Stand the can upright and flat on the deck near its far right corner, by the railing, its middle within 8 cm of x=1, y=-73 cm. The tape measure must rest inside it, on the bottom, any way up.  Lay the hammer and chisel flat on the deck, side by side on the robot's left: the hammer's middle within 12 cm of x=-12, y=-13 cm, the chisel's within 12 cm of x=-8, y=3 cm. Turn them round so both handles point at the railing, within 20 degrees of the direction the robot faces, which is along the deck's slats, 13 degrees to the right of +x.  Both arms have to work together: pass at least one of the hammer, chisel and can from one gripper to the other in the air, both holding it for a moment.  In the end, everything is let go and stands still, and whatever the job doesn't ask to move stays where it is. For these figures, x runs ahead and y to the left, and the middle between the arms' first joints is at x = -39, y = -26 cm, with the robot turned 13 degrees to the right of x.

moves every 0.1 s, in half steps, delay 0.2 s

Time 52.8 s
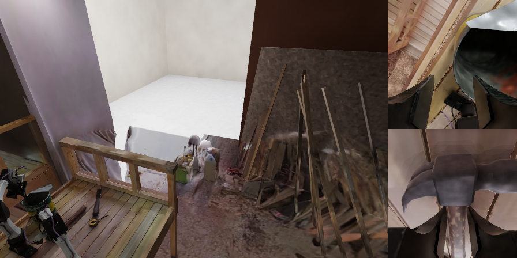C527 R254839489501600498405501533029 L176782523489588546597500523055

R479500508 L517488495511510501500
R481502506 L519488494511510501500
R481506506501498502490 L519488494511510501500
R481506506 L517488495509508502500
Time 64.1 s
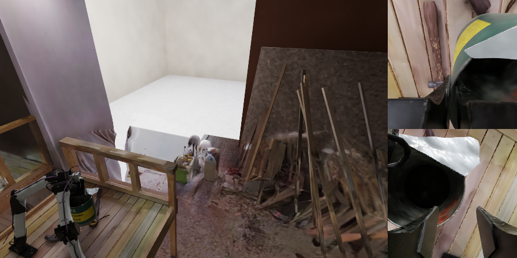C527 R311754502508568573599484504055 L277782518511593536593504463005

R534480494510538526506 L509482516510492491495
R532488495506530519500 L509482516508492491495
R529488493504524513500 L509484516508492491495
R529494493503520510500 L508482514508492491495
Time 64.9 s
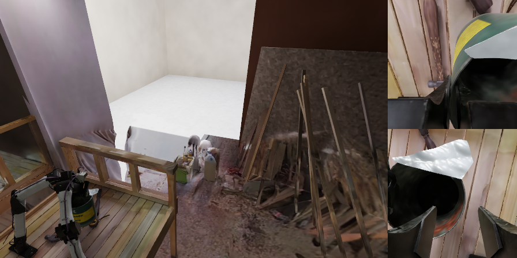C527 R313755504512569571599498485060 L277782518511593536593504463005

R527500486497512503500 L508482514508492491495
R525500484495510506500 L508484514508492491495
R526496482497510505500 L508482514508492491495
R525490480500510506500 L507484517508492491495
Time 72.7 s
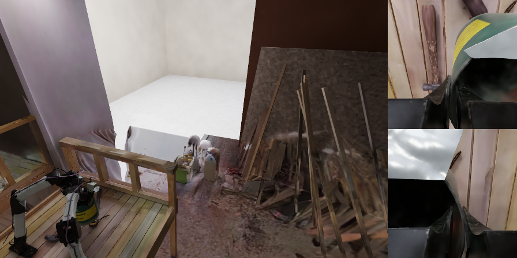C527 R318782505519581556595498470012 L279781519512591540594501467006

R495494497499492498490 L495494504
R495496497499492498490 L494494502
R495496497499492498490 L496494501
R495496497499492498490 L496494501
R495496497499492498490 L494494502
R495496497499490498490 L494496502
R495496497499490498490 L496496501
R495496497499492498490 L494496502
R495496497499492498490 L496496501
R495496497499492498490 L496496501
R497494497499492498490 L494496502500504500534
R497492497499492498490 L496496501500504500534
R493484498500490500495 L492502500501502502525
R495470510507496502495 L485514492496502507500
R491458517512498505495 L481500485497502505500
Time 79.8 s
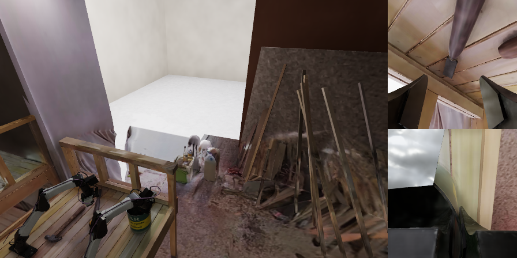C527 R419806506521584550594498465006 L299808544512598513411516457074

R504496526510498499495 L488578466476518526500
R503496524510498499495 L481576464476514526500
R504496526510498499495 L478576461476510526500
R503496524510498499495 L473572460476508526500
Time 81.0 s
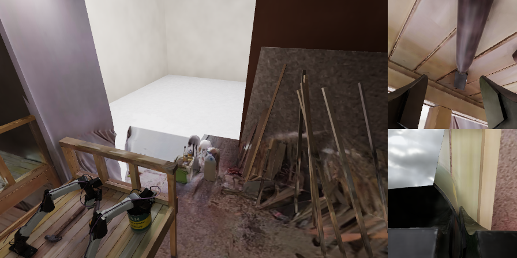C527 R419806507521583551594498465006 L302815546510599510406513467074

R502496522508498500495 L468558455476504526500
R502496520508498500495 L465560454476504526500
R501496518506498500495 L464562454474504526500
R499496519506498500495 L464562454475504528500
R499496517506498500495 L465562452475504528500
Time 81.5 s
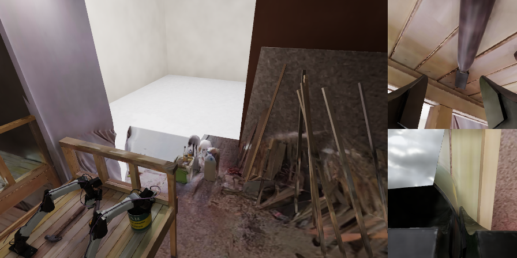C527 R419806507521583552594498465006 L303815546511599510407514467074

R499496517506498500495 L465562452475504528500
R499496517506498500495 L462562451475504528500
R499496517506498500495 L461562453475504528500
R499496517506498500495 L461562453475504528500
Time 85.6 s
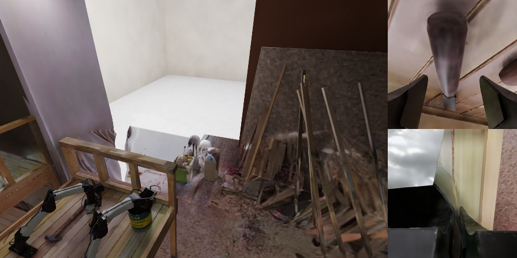C527 R419806509520582554594499466006 L297831542498600499405498469074

R502496501 L499542504
R502496501 L499534502
R502496501 L499530502
R502494499 L496524501
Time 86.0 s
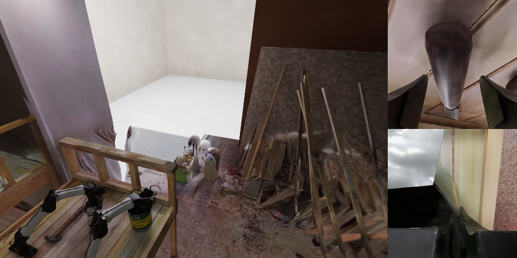C527 R419806509520582554594499466006 L298837542499600499405499470074

R502494499 L496524499
R502494499 L494524500
R502494499 L494520500
R502494501 L493520498
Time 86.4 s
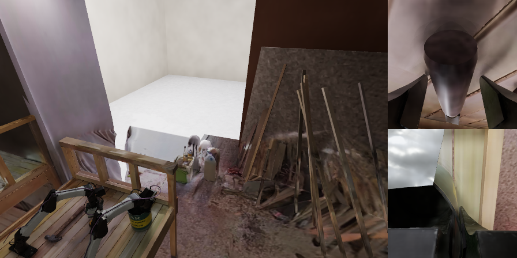C527 R419806509520582554594499466006 L299840543500600500405500470074

R502494501 L491522497
R502494499502500499535 L491522497497502503460
R500496500500500500535 L491520497497502503460
R503500495498500499526 L493520496496500501460
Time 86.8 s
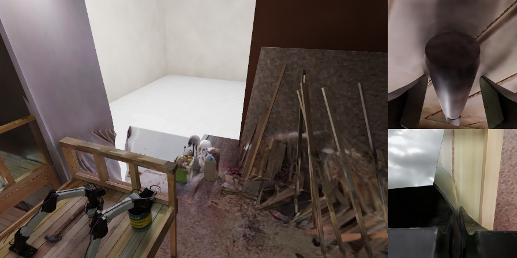C527 R419805510520581555594500466014 L298840543500600501405500470059

R502512485491502498500 L492520494496500501460
R501520481489502499500 L492520494496500501460
R500520479487502500500 L492520494496500501460
R500522479487502498500 L492520494
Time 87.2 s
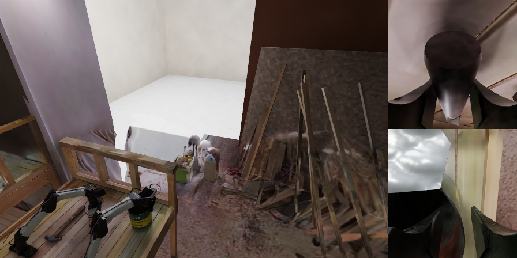C527 R419803512520578559594501467040 L299840543500600501405500470042

R499522477487502498500 L490520495
R499522477487502498500 L489522493
R499522477485502498500 L489522493
R499524475485502500500 L489522493495500504490
R499524475485500498500 L490520495495500504490
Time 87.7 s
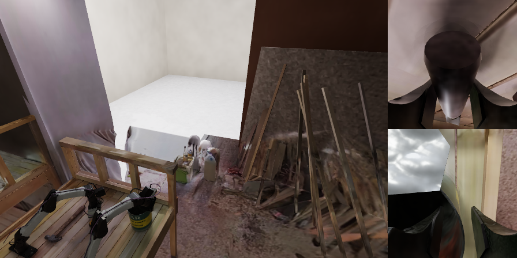C527 R420802513520578560594501466040 L299840543500600501405501470042

R499524475485500498500 L492520494
R499524475485500498500 L492520494
R499524475485500498500 L492520494
R499524475485500498500 L492520494
R499524475485502500500 L492520494
R499524475485502500500 L492520494
R498522478487502500500 L493520496
R496522478488502501500 L493520496
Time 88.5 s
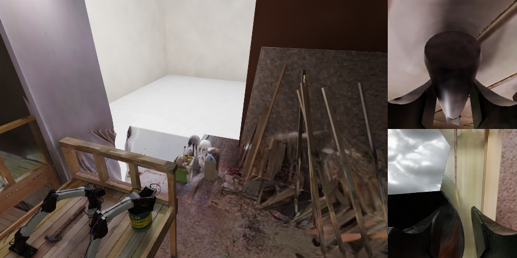C527 R420802513520578559594501467040 L299840543500600501405501470042

R496522478488500501500 L492520494
R496522478488500501500 L493520496
R496522478488500501500 L493520496
R496522478488502501500 L493520496
R496522478488502501500 L493520496
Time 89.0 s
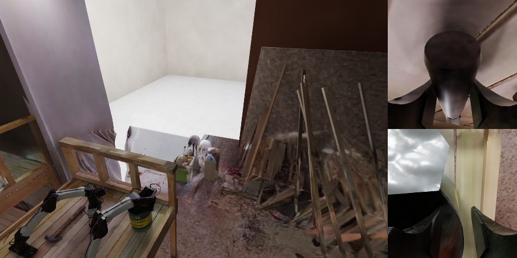C527 R420802512521578559594500467040 L299840543500600501405501470042

R496522478488502501500 L493520496
R494520481488502503500 L493520496
R494520481490502503500 L493520496
R495520483490500503500 L493520496
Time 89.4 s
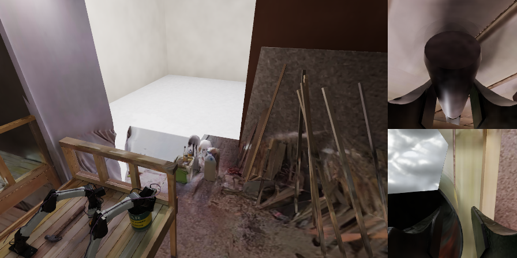C527 R420803512521578558594500467040 L299840543500600501405501470042

R495518485490500503500 L493520496
R495518485490502503500 L493520496
R495518485490502503500 L493520496
R495516485492502502500 L493520496
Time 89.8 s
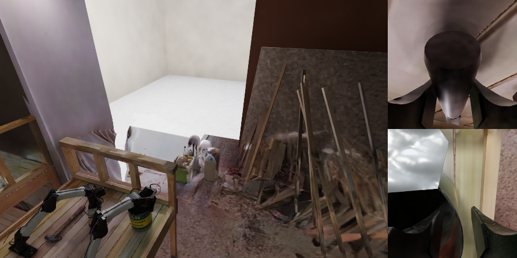C527 R420803512521579558594500467040 L299840543500600501405501470042

R495516485492502502500 L493520496
R496516487492502502500 L492520494
R496516487492502502500 L493520496
R495516485492502502500 L493520496
R495516485492502502500 L493520496
R496516487492502502500 L493520496
R496516487492502502500 L493520496
R495516485492502502500 L493514496
R496516487492502502500 L493508496
R496516487492502502500 L493484496
R496516487492502502500 L493458496498500501490
R497516484492502502500 L490428495
R496516487492502502500 L490400495499498498490
R496516487492502502500 L490386501503496497490
R496512487492500502500 L475382501506486498490
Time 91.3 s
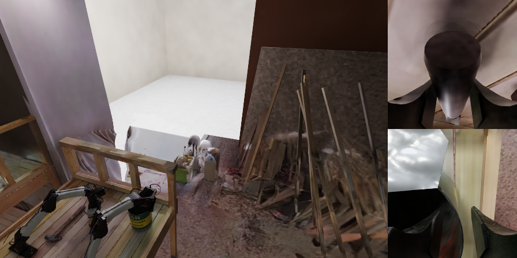C527 R420803511521579558594500467040 L299837542501600499405500470042

R496508487494500502500 L458382498506476498490
R497484482498494501500 L437390498506462500490
R498460480501490498500 L425388499510450497490
R497430476505484496500 L425386501515446494490
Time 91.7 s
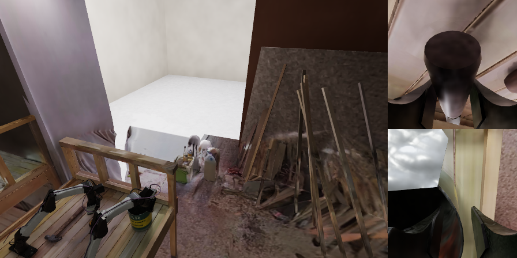C527 R419804511520580557594500467040 L297831542500600498407499465042

R496400478513480494500 L429388500515448494490
R494388479517478495500 L441396505518452490490
R470396482516472497500 L442408507518450490490
R446400487515464500500 L435414507519446492490
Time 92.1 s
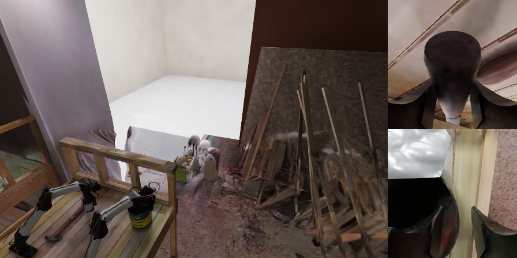C527 R421794509519577560596497473040 L288825541500600498417498444042

R443422490511468501500 L451416510521456492490
R426442497509468502500 L455414516522456491490
R409462504506466505500 L456416515522458491490
R397468510505464503500 L450418515522456491490
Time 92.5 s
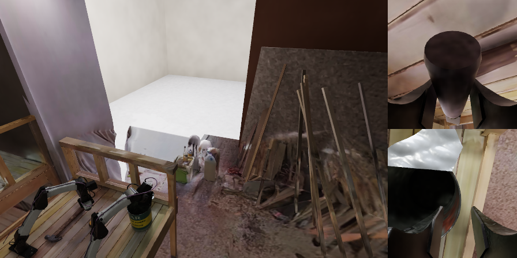C527 R417784508512574566599497485040 L280824540499600497430498429042

R384474516505464503500 L448418513523456493490
R386482515506464505500 L448418513523456493490
R390484516506466505500 L450418515523456493490
R420484511505474503500 L458422514523466493490
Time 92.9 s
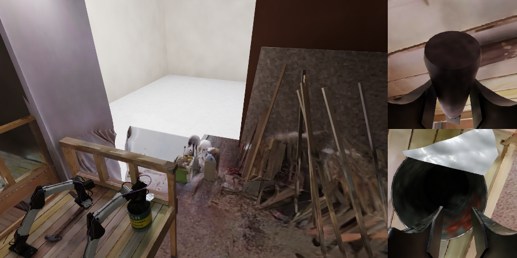C527 R402782511501574567600497501040 L274822540500600499444499417042

R420484511505474503500 L456426515524466495490
R414484513505472503500 L454428514524464495490
R400484513505470503500 L450428513522460496490
R415482509505474503500 L458428513522466496490
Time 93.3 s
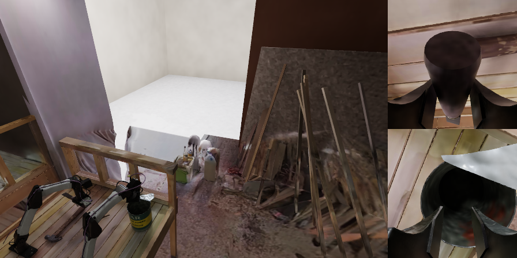C527 R391782514492574567599498514040 L270821540500600500457500410042

R417484508506476505500 L456426513524464495490
R417486508504478505500 L451428510524460495490
R411492510502478506500 L449430511524458495490
R403498512495484512500 L439430512524450495490
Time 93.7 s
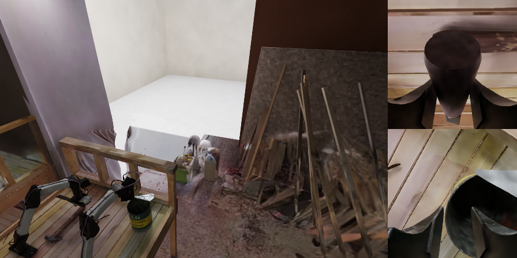C527 R379782517484574565597498525040 L265820540500600501471501404042

R408506506489494518500 L433432514524444495490
R423516500480512525500 L430434510524440497490
R434530497471526529500 L428436509524438497490
R445542498463536530500 L429438508526438496490
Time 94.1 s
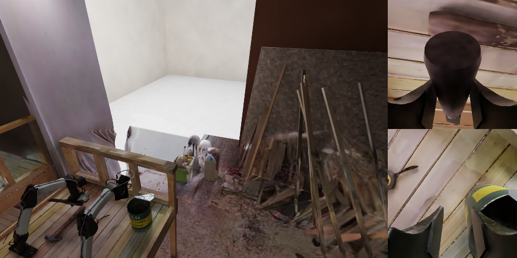C527 R365783520476575561594503533040 L256819540500600503494503400042

R450552500459542529500 L429442508526436496490
R452558502456544528500 L432444510526436496490
R452556500455546526500 L432446510526436496490
R452550500456548521500 L434448509524436497490
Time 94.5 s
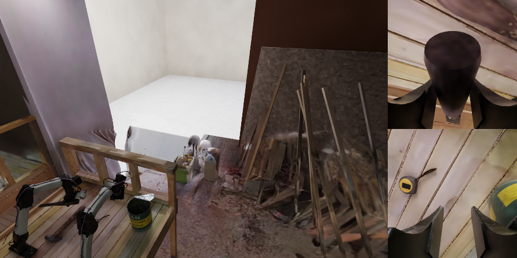C527 R355789521474581553597520517040 L247819539499600505522505403042

R452550500458550519500 L433450507524436497490
R451552498457550517500 L434452509526436496490
R451554498456552515500 L433454507527436498490
R452554500456554513500 L435454507527438498490
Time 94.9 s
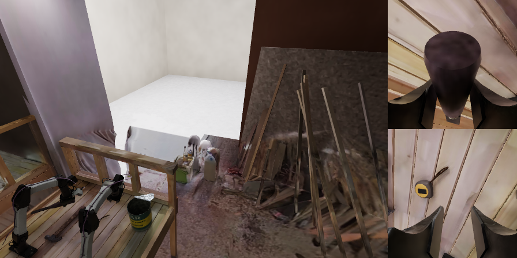C527 R347796522476587542595530493040 L238819539498600507550507413042

R452556500455554509500 L436456509525438499490
R451556498456554507500 L436460509525438499490
R453558495456556505500 L436462511525436499490
R452558493456556500500 L440472509523440501490
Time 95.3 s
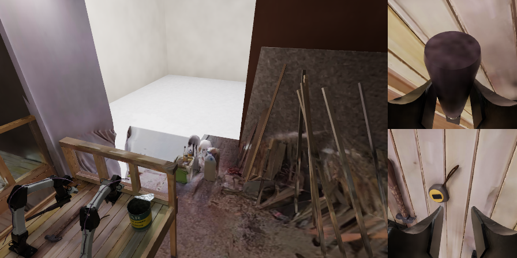C527 R338803524479592532589532468040 L228821539497600509572508431042

R453558495458558498500 L445478510521444502490
R454560493459556495500 L457502509516456504490
R459560489460554493500 L465518510510466505490
R478546488467542493500 L477508513511478507490
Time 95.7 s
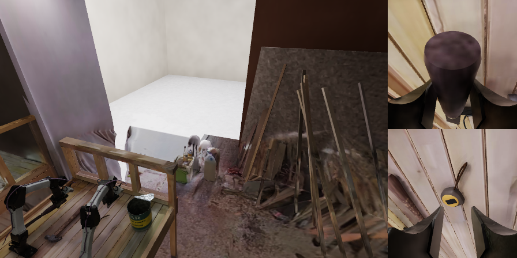C527 R328810526484596521579525444040 L221825538495599509588509452042

R490544486471532494500 L484516515507486508490
R497542484475526493500 L486526515502490508490
R499546482475520493500 L484532511498492509490
R495544483477516492500 L486526508498492509490
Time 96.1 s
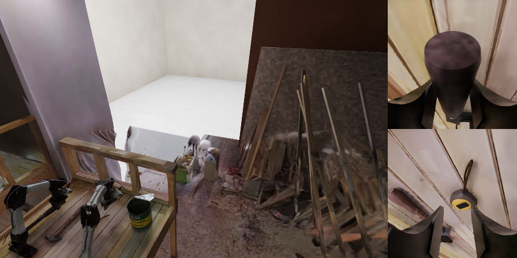C527 R324816527488598513569518430040 L220830538494600508590508458042

R497544482477512494500 L486516508500492508490
R501540483479508494500 L486508508502492508490
R503536482482506495500 L486504508502494508490
R505534482482506495500 L485502506502494508490
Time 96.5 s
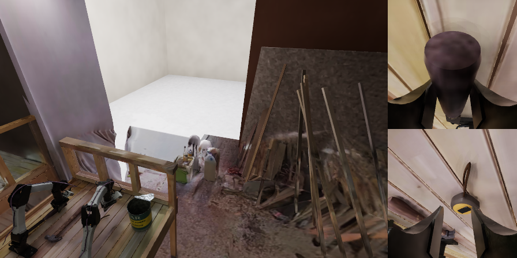C527 R323820527489599509566514426040 L220837538494600504590508458042

R503534482482506495500 L485502505502494508490
R505532482482506495500 L485496505502494508490
R504532480482504495500 L485500505502494508490
R504530480484504494500 L485504505500494508490
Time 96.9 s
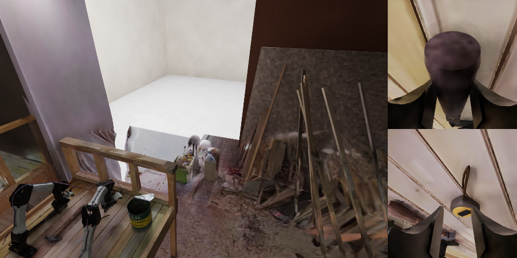C527 R323823527490599507565512425040 L220839538493600504590507458042

R503524480484504494500 L485504505500494508490
R503524480484504496500 L485504505500494508490
R503522480484504496500 L485502505500494508490
R503520480486504496500 L485502505500494508490
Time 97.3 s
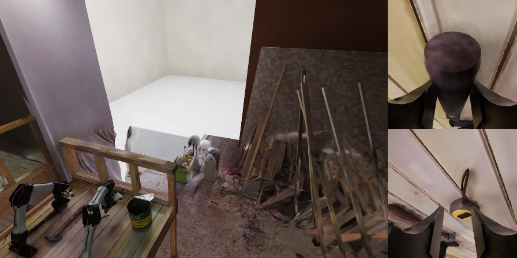C527 R323824527490599506565511425040 L220839538493600503590507458042

R503520480486504496500 L485502505500494508490
R503520480486504496500 L485502505500494508490
R503520480486502496500 L485502505500494508490
R502520479486502496500 L485502505500494508490
R503518480486502496500 L485502505502494508490
R503518480486502496500 L485502505502494508490
R503518480486502496500 L485502505500494508490
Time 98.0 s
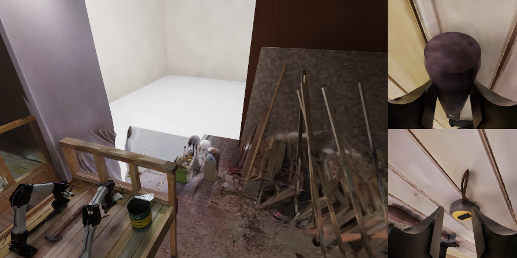C527 R323824527490599505565510425040 L220839538493600503591507458042

R503516480487502498500 L485502505500494508490
R503514482489502497500 L485502505502494508490
R503512482489502497500 L485502505502494508490
R503512482489502497500 L485502505502494508490
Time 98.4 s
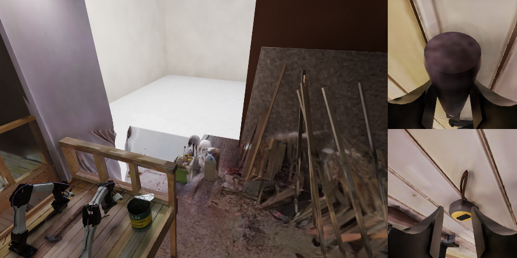C527 R323825527491599504565509425040 L220839538493600503591507458042

R503512482489502497500 L485502505500494508490
R503514482489502497500 L485502505500494508490
R503512482489502497500 L485502505502494508490
R502512485489502497500 L485502505502494508490
R502512485489502499500 L485502505500494508490
R502512487491502498500 L485502505500494508490
R501508489493502498500 L485502505502494508490
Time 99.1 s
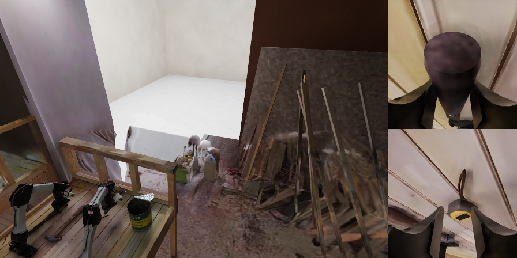C527 R324826526491600502565508424040 L220839538493600503591507458042

R501506489493502498500 L485502506502494508490
R501506489493502498500 L485502505502494508490
R501506489493502498500 L485502505502494508490
R501506489493502498500 L485502505502496508490
R501506489493500498500 L485502505500496508490
R502506491 L485502505502494508490
R501504496 L485502505502494508490
